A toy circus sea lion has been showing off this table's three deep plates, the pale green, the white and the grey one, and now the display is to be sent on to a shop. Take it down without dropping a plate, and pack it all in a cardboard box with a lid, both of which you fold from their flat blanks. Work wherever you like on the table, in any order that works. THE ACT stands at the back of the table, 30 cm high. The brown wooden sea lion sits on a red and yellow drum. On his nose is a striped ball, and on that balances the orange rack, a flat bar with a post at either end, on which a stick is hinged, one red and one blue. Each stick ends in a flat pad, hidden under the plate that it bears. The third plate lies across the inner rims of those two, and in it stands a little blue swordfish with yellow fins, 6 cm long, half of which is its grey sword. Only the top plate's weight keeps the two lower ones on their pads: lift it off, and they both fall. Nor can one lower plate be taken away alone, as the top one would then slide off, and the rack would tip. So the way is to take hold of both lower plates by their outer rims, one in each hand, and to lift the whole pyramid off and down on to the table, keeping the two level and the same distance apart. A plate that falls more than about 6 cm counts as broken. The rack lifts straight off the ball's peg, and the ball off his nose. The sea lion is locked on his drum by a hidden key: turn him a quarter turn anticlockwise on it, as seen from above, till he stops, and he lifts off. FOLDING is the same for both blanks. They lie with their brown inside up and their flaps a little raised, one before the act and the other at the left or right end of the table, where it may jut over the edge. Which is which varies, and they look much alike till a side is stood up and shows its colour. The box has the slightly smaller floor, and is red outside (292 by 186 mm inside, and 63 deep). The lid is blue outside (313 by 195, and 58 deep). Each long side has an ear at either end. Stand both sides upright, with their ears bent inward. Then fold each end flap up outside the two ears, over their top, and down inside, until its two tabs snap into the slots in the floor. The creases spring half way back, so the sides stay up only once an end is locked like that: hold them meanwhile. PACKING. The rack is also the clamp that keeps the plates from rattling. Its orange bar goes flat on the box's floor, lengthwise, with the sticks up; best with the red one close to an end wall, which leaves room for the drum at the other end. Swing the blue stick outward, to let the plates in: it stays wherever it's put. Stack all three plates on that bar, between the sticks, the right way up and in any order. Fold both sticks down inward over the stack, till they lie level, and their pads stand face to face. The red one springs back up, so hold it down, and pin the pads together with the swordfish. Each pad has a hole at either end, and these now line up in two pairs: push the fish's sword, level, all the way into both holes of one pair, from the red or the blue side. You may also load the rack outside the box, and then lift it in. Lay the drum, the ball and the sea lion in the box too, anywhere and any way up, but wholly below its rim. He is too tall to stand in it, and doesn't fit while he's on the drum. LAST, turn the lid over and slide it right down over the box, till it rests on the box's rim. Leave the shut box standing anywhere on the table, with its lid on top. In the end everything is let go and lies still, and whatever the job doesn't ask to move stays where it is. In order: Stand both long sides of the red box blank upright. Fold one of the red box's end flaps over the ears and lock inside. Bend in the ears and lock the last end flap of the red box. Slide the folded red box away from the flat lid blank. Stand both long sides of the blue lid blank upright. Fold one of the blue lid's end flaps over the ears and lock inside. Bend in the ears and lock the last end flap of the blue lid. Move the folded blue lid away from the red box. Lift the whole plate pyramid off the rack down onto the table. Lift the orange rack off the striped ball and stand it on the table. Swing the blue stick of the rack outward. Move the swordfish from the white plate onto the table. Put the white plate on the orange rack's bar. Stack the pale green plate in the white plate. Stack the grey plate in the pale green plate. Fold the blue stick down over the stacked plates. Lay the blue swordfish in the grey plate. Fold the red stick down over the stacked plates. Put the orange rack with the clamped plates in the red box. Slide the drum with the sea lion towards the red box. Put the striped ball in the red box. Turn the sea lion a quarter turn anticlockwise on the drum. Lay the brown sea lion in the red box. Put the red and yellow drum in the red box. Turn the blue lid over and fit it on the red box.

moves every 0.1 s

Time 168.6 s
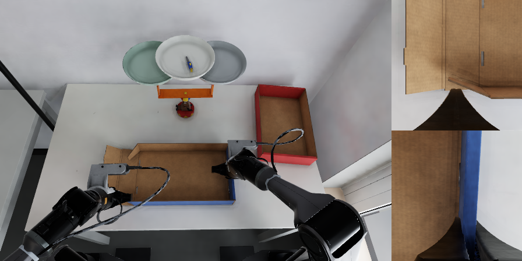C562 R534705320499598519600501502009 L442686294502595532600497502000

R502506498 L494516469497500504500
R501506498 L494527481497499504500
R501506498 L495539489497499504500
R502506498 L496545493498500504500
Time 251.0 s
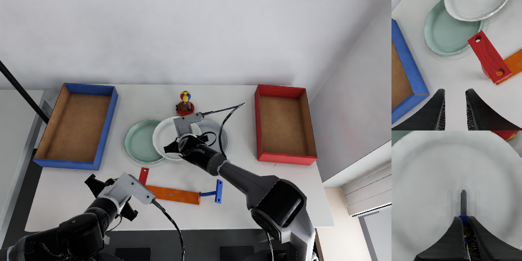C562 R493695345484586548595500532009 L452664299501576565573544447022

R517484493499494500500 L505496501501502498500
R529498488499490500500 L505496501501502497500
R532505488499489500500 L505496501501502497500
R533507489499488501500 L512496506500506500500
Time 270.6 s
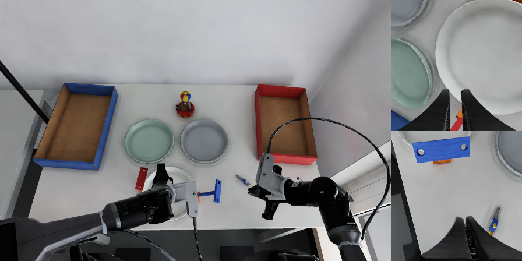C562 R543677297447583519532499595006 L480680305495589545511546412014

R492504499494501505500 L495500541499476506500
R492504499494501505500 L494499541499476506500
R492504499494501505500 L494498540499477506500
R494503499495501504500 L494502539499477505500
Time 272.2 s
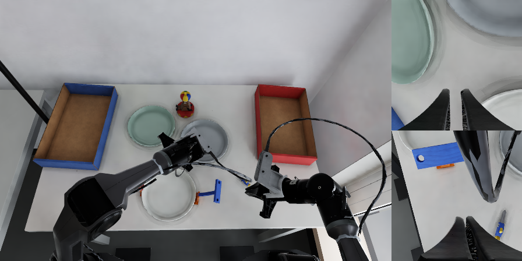C562 R542678297444581516534505594006 L480692333468589531564545438014

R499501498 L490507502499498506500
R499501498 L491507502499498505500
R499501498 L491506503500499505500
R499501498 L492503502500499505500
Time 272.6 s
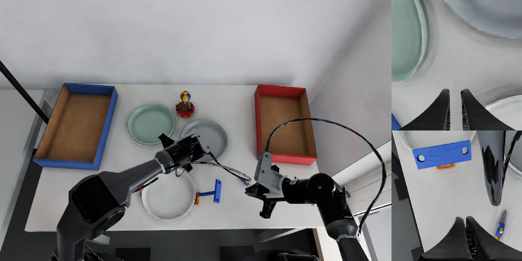C562 R542678297444581516534505594006 L480696334467589530565545438014

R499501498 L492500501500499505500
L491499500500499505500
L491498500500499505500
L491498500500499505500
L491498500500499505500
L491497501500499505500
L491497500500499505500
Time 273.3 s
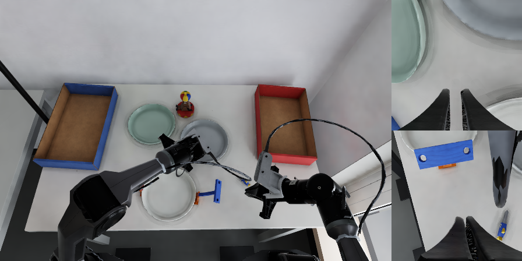C562 R541678297443581515533506594006 L480696334466589530565545438014

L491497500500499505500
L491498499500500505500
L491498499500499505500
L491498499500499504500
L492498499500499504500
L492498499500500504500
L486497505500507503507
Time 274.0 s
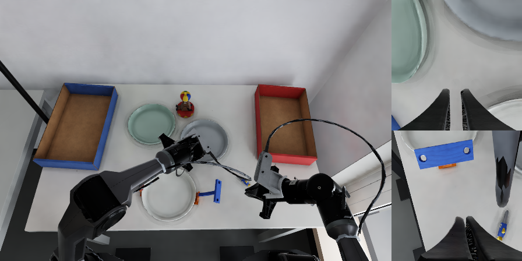C562 R541678297443581515533506594006 L480696334466589530565545439015

L480495510500514501507
L477495514501521501500
L477495515502524501500
L480497514502525502500
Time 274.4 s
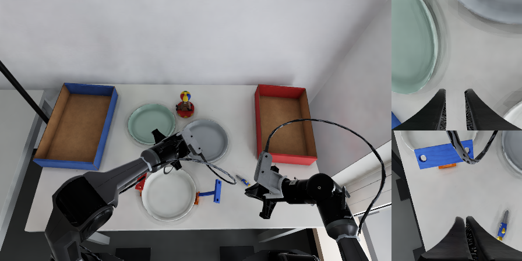C562 R541678297443581515533506594006 L474696338474590536553544427020

L481498514501525503500
L482498514501525503500
L482498514501525503500
L484501513501525502500
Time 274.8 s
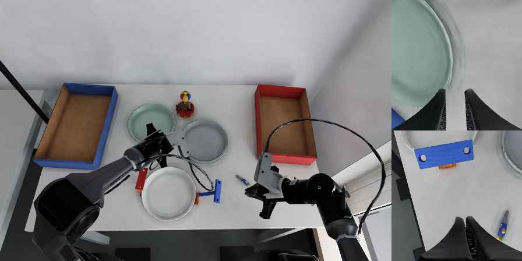C562 R541678297443581515533506594006 L467696343483589542532545416020

L487504513501525501500
L492513512501520501500
L497518510501514500500
L500520507501509500500
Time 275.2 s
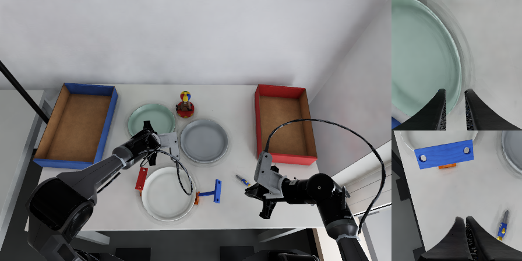C562 R541678297443581515533506594006 L464699347491589545514546412020

L501521505500507500500
L501518504500505500500
L500514505500504500500
L500511506500503500500
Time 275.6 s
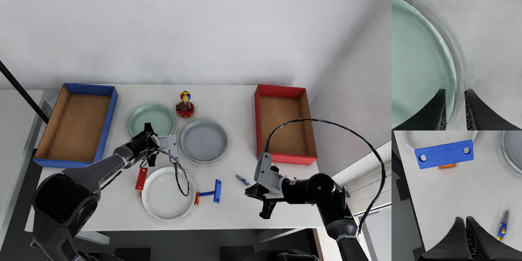C562 R541678297443581515533506594006 L464704348493589545512545412020

L501509506
L502509506
L503508507
L503506508
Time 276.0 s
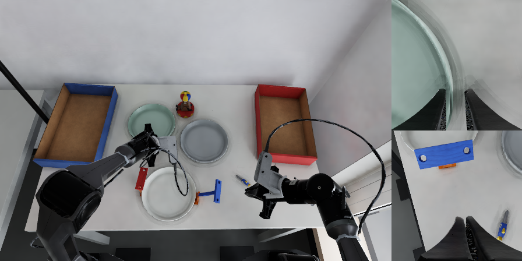C562 R541678297443581515533506594006 L463707349493590543511544411020

L503503507
L503500506
L504499505
L504498505
L504498504
L503498504
L503499504
L503499504
L503499504
L503499504
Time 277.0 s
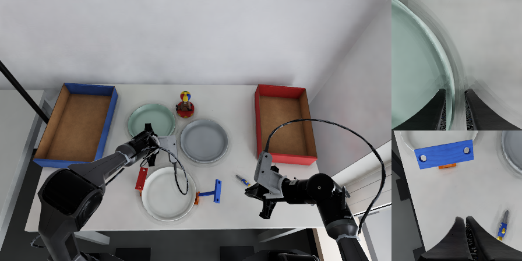C562 R541678297443581515533506594006 L463708350493590544511544411020

L503498503
L503498503
L502499502
L502499502
L502499501
L502499501
L502499501
L501499501
L502499501
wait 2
